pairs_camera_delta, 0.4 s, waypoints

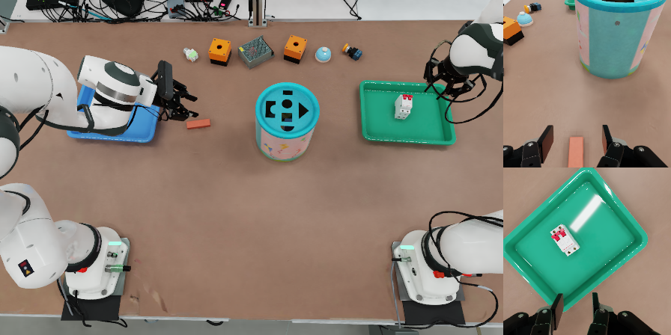R 555 -230 914, 2 36 93, 72 65 -27, 38. L -194 -206 1025, 71 16 68, 12 93 -34, 61. Camera 1024, -2 -36 -93

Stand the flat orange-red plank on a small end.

R: position x=+0 y=+0 z=+0 rotation rx=+0.0 ry=-0.1 rz=+0.0 grip=+1 | L: position x=-72 y=+28 z=+72 rotation rx=-1.5 ry=-5.1 rz=-0.2 grip=-1
